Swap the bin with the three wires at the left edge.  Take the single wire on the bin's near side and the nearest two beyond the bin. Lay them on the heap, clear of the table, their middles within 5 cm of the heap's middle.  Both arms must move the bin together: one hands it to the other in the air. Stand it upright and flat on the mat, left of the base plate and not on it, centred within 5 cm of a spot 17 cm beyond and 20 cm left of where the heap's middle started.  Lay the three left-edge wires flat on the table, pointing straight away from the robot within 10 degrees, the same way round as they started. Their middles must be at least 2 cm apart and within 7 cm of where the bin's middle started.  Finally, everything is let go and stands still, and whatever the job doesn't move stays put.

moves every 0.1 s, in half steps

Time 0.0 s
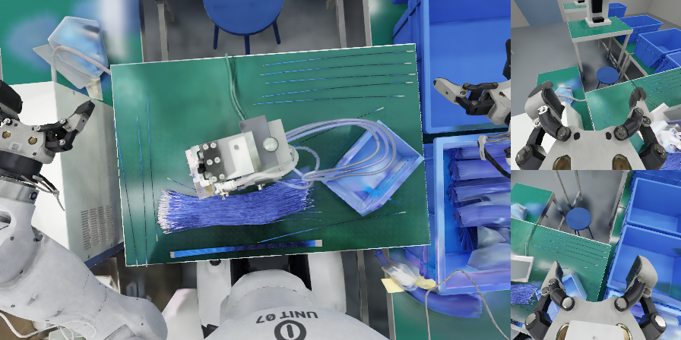C590 R588628300471559575593499537120e631627187 L421620291516524596599497484120e441650171

R500504494498498498500
R501510490496494498500
R500520478490490493487
R504526470485486491487e523470488
R503534458481482489477e529458484
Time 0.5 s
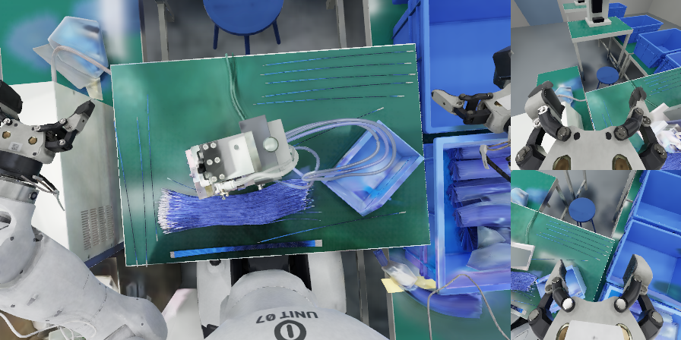C590 R588632295467566568589498546106e633624185 L421620291516524596599497484120e441650171

R509542453479480484484
R506548448477478484476
R506546450477478486484e527452488
R506544450477476486476e531442488
R510546449477476482484
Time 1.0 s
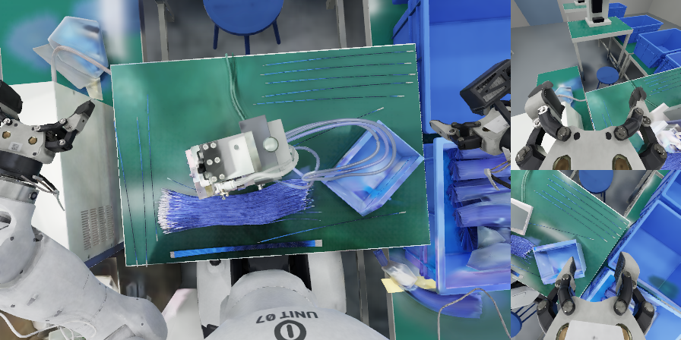C590 R589643281465582546577497564071e640614182 L421620291516524596599497484120e441650171

R508548448477478484477
R502548448479478486485e520450499
R495554456483482489483e518450497
R495556464487488491491
R492546471490492493495
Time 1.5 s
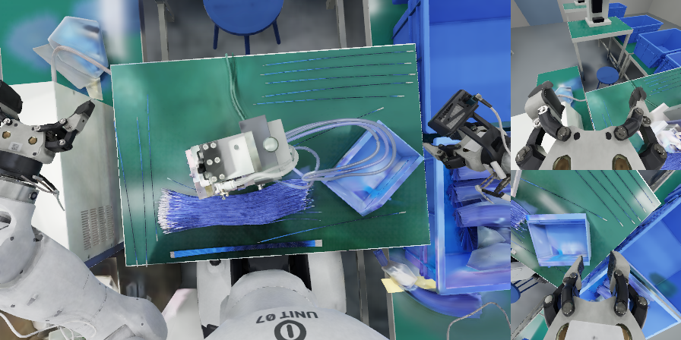C590 R588655271468590528566500575045e643605182 L421620291516524596599497484120e441650171

R489536481494494496500
R489530487e506478502
R491526489e506478500
R495522488496498498500
R495518492
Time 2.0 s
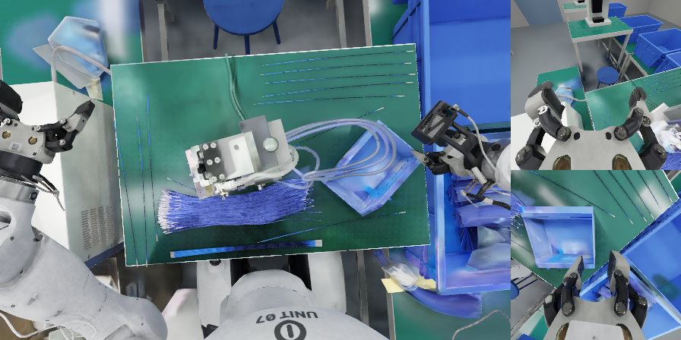C590 R586661268469592525565501576045e644602182 L421620291516524596599497484120e441650171

R496512496
R498510496
R496510496
R494512496
R494514496
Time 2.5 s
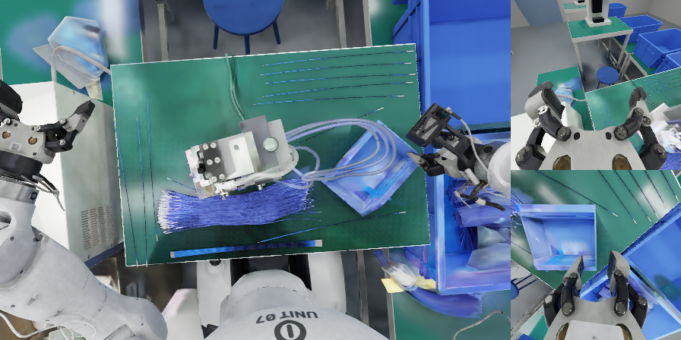C590 R585664267469592525564501576045e644602182 L421620291516524596599497484120e441650171

R496510496
R498506498
hold
hold
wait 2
R496510506
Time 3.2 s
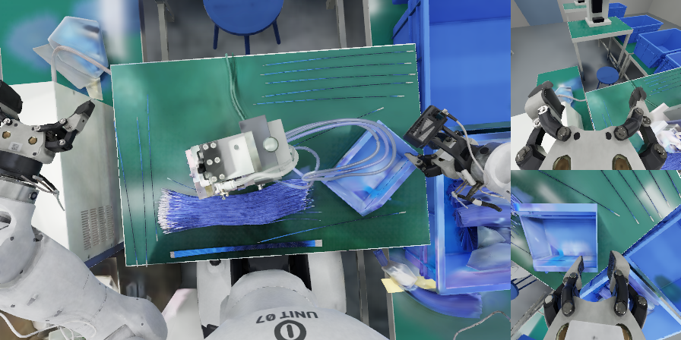C590 R585666267469592525564502577045e644599183 L421620291516524596599497484120e441650171

R491522509
R487542513
R485552515
R498538506
R504534496496494494500
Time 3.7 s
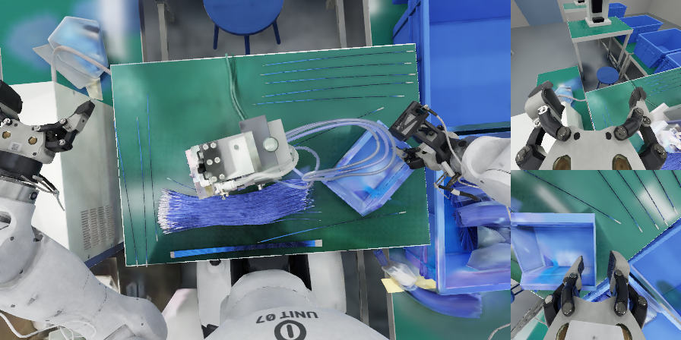C590 R582673271468591526564501577045e644580197 L421620291516524596599497484120e441650171

R494532500
R496520502498500498460
R500510496498500498460
R500502498498500500468
R498500500500500500487
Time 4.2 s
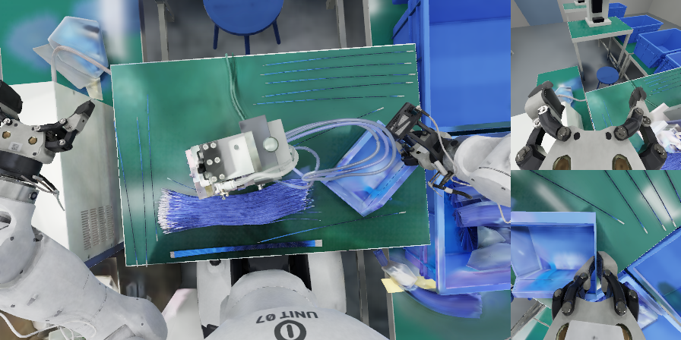C590 R581677271469592524564501577002e643576202 L421620291516524596599497484120e441650171

hold
hold
hold
R500486500
R500470500
R498460502
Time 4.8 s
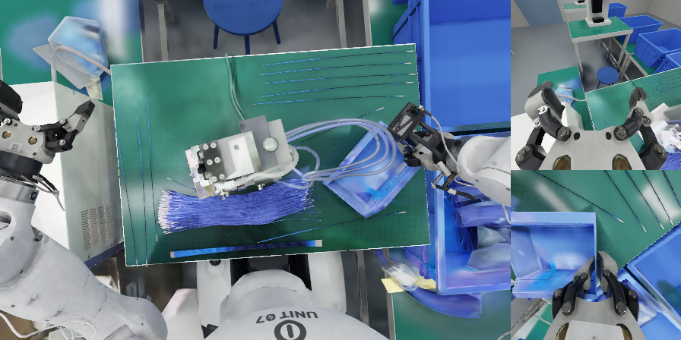C590 R581674270469592524564501577002e643577199 L421620291516524596599497484120e441650171

R496458504
R496474504
R498488506
hold
hold
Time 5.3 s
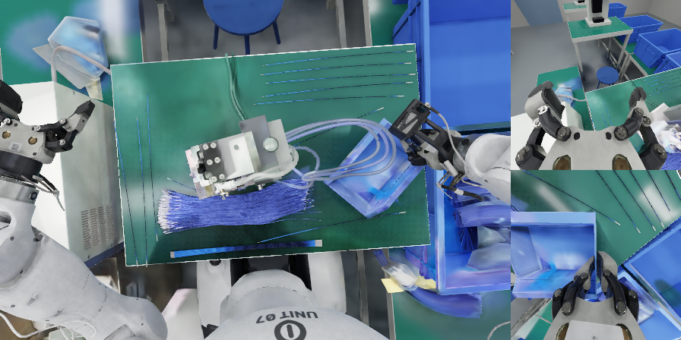C590 R581670271469592525564501577002e644578197 L421620291516524596599497484120e440649172

hold
R499498512 L504502504498502502500
R498496524500502502498 L505504508496506502500
R499494548500506500498 L511506515492510503492
R497494566498508498498 L513508521489514507492
R499498546 L511504517494510506494
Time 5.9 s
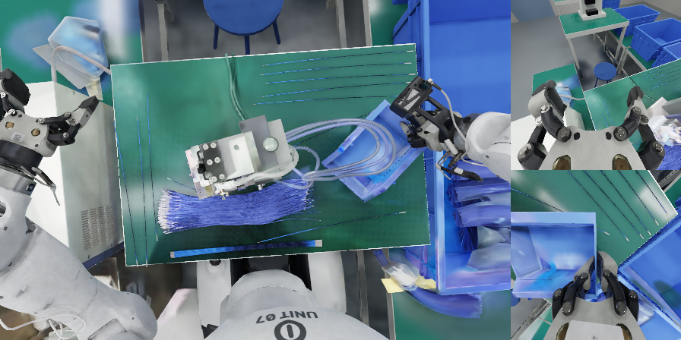C590 R580668281469592526567502574002e639570208 L423622294522530593597499477113e435648175

R497500544500502498498 L509504517494510506490
R494498558500506500498 L515510521490514505490
R495490576502506498498 L516508525487516507494e438476522
R495492574500506498498 L516508527487518507489e430470519
R495494574500506500498 L514512525487518509490
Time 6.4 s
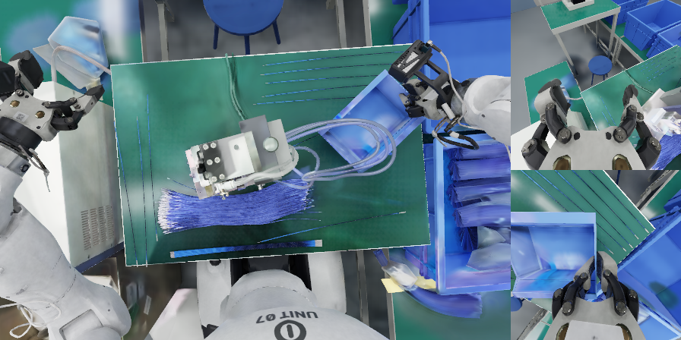C590 R579667294471592527570502571002e632565219 L428624298531538587594501466100e424644180

R495494576500508500498 L516514527487516509494
R497496548 L511506517494510506500
R495496546500504498498 L511504517492512505490e447468510
R492496558500506500498 L515510521487516507490e435456517
R491490574502506500498 L512512527487516509493
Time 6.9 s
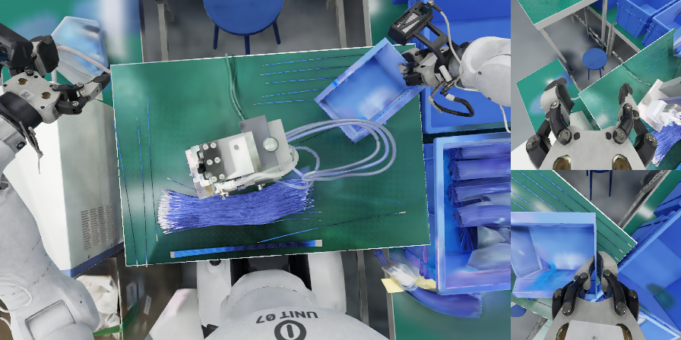C590 R577665311472592529574502567002e623565230 L432627304540549577588503453085e412636187

R477492569500506498498 L518514529485518509489
R463492564500506498498 L520514533483522511490e454442551
R467494542 L514506527489516507494e454444533
R458494523500504500498 L508508525489514509489
R441496514 L516514525485518509490
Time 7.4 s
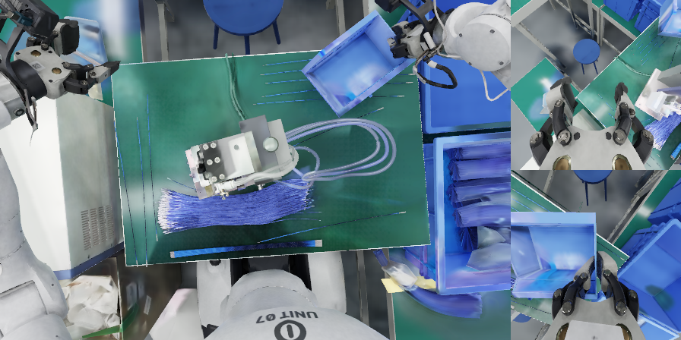C590 R569663323474592530578501563002e614566239 L438632310547561563579502439069e405625197

R435492511500502500498 L514508525487516507493e481450545
R438494504 L514504525490514505489e479448541
R432494497 L510510525487514509490
R420494492500500502498 L514510527487516509494
R448496494 L513502519494510504500e494462530
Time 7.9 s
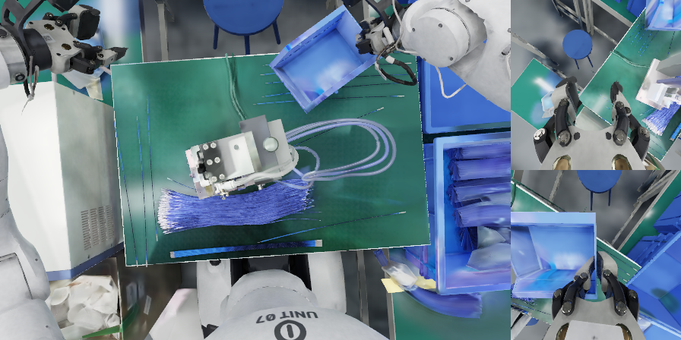C590 R553661323474592531579501561002e606565243 L442634315551570550570499429056e404615209

R450498494 L519504513496508504493e490462521
R438496496500502500498 L517512511491510507493
R420492492500502500498 L531514514490512505495
R448496494 L523504512496506502500
R450498494 L530506508498504502500e495474512
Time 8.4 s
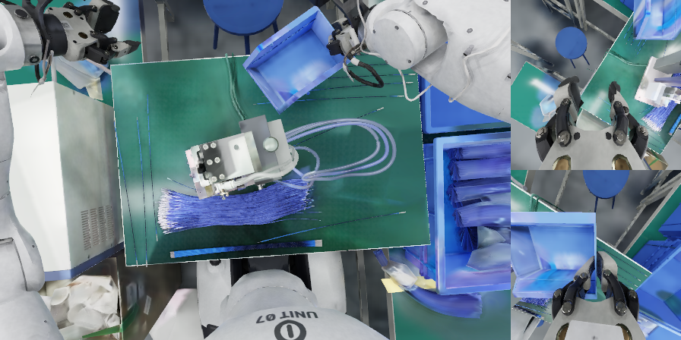C590 R540660322475592531580501560002e599565246 L448637317553574542565498424049e406610215

R440496494 L540512505496504502500e493472512
R420492492500500500498 L544518501496506506500
R450496496 L526510502
R450496496500502500498 L538508499
R442496498 L550510498e502496504
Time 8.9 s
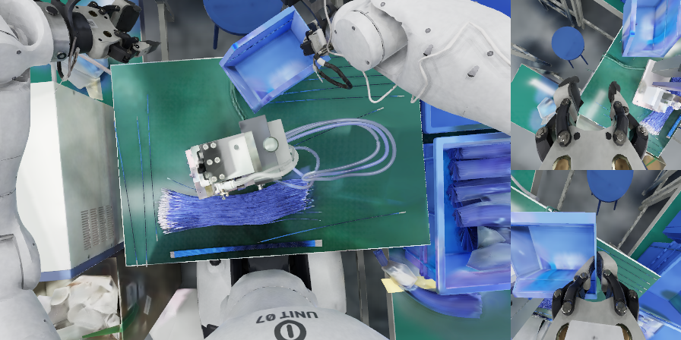C590 R526659322476592532581501558002e591566249 L457640318552576540563497423049e406607217

R426494493 L563516492e504496506
R452496495 L539514493
R462496497498502500498 L528506498
R464498499 L530506498
R462498497 L532508496
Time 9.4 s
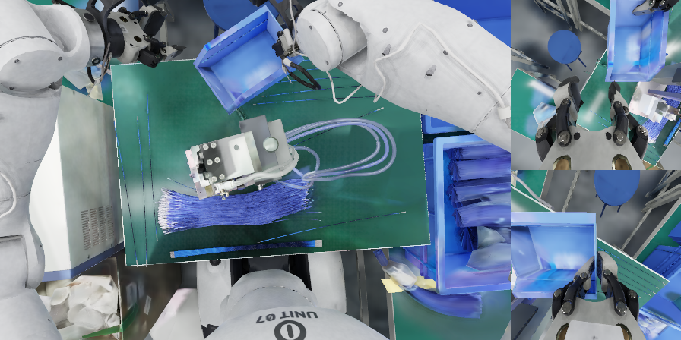C590 R515658321476592531582501558002e582567250 L466642317552576540563498422049e407607218

R472498496 L524508496
R478498498 L520506495e500494504
R482498499 L516504497e498490504
R486500499 L510502499
R486498499 L508500501
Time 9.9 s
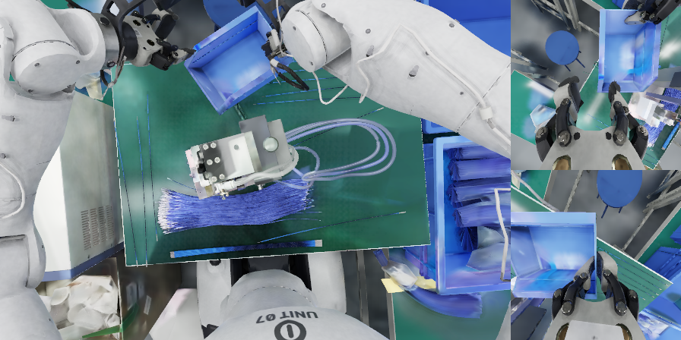C590 R510657320476592531582501558002e579567251 L470644316552576539563497422049e407607218

R486498499 L510502499
R484498497500502500498 L512502499
R486500497 L514502499
R490500497 L510502499
L506502498
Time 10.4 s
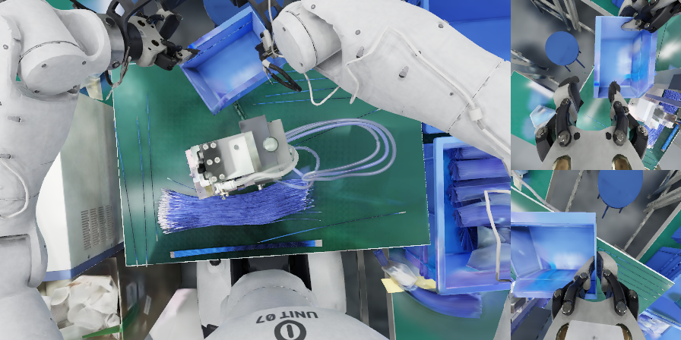C590 R507657320477592532582501557002e577567251 L472644316552576540563498422049e408607219

L504500498
hold
hold
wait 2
L506508502
L510514505
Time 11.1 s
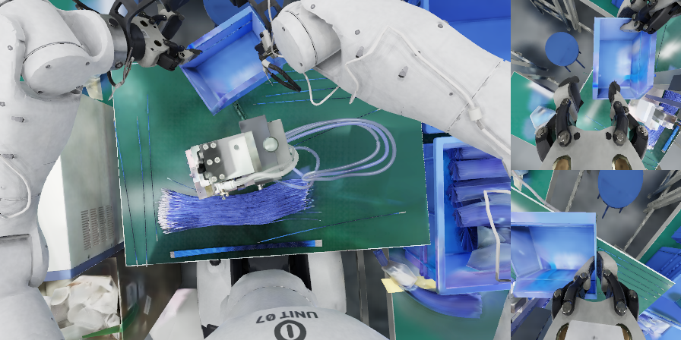C590 R507657320477592532582501557002e577568251 L474644316552576540562498422049e408608219

L519528509498500498500
L521534514
L515528509
L511520509
L509518509
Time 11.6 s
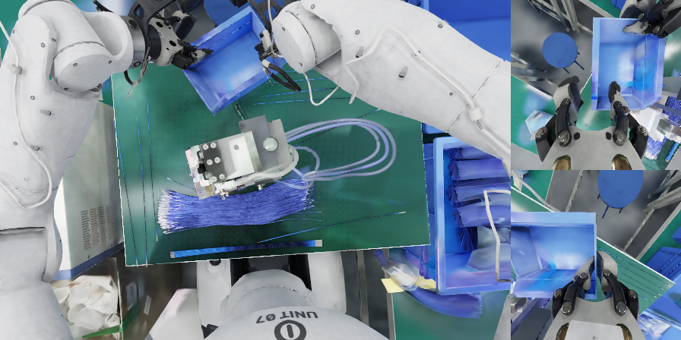C590 R507657320477592532582501557002e577568251 L478650319553575539563497422049e412610221

L512518507
L508516507
L508514507
L504510504
L504508502498500500500
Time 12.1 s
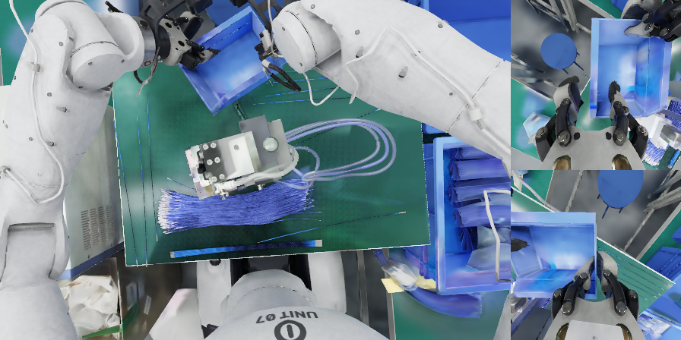C590 R507657320477592532582501557002e577568251 L480653320553575539563497422049e414611222

L504510504
L506512506
L504506504
L500502502500500500460
L498500502500500500460
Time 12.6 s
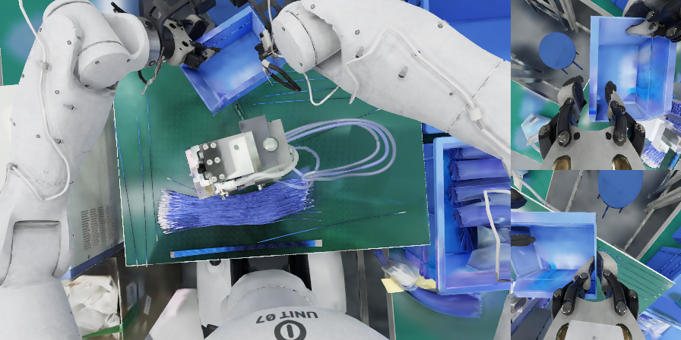C590 R507657320477592532582501557002e577568251 L481655320553576538562496422026e416611223

L498498502500500500465
L498498502500500500484
L500498502500500500489
L500498502500500500489
L500498500500500500489
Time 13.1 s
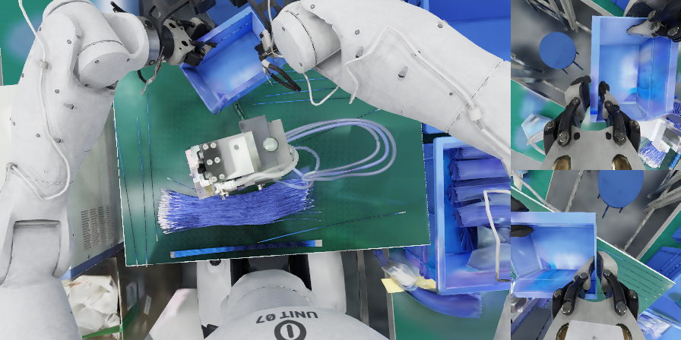C590 R507657320477592531582501557002e577568251 L481656321553576538562496422013e416611223

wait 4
R500500500500500500532
R500500500500500500532
R500500500500500500525
R500500500500500500507
hold
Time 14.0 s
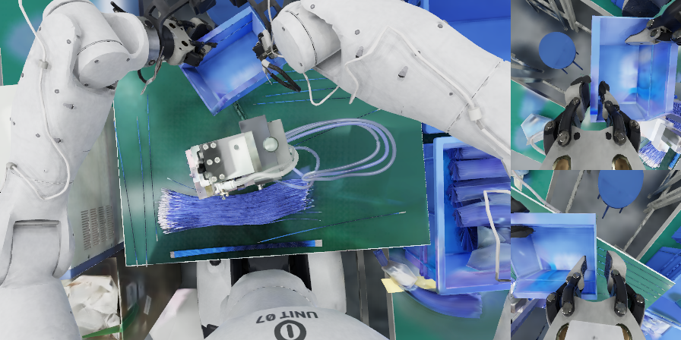C590 R507657320476592532582501557033e577567251 L481656321553576538562496422013e416611223

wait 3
R502492496
R504484494
R513470489
R519460485500498500500
R535458482500492498500
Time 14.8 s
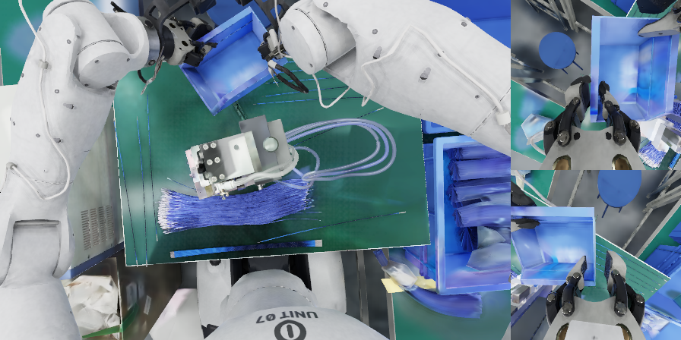C590 R510651318476592531581501558033e581563250 L481655321553576538562496422013e415611223

R547462483498486498500
R565478487498482496500 L494500500500496500490
R575490491498480494500 L490502497500492500490
R555500494498486496500 L490502495500494500490
R554506498498486496494 L487504491500488500490
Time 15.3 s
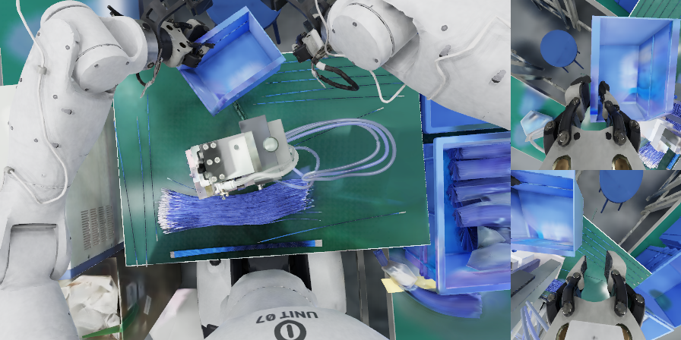C590 R524647315474593526571500570033e593559246 L479655320550576541566496425013e414612221

R563512494496480496494 L479502488500482500490
R568512497496482494495 L479504486500484500490
R566512497498482494500 L475504484500478500490
R569514495498478496500 L469506482500472498490
R566514497498482496500 L471506482500476498490
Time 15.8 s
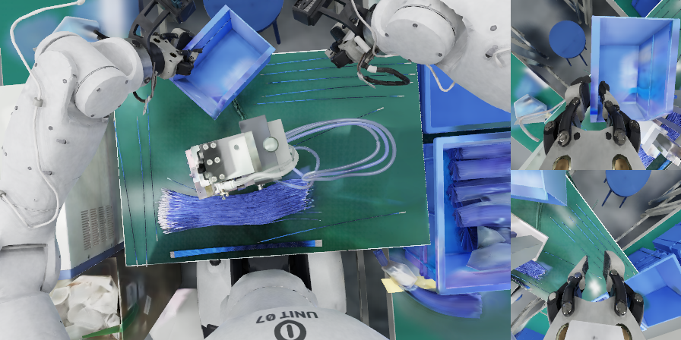C590 R540651313474595519556499583027e601559243 L472656318541576550580496440013e408614214

R566512499498482496494 L471506482500476500490
R568512499496478494494 L469504480500474500490
R566512501498484494500 L473504480500478500490
R566514499498484496500 L471504482500476500490
R569518495496478496500 L467504482500472500490
